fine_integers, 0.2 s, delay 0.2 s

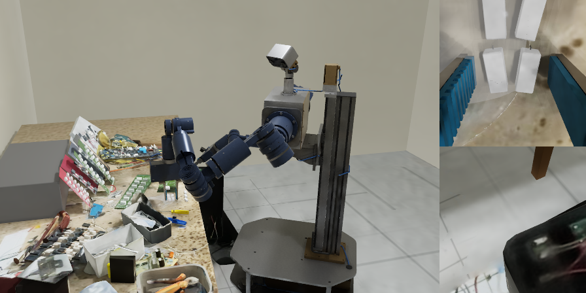R 648 -414 -162, 76 -1 -65, 0 -100 1, 92. L 485 395 16, 0 -1 -100, -86 -50 1, 39. Base. Head 53 43. Camera -166 1953 851, 26 -90 -34, -96 -27 0
64819,-41370,-16176,28407,40,13114,9187,48498,39493,1558,27177,-15610,36,3907,0,0,0,9252,7498

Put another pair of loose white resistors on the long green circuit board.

64821,-41379,-16175,28401,37,13137,9079,48554,39560,1222,27209,-15604,52,408,0,0,-6,9242,7491
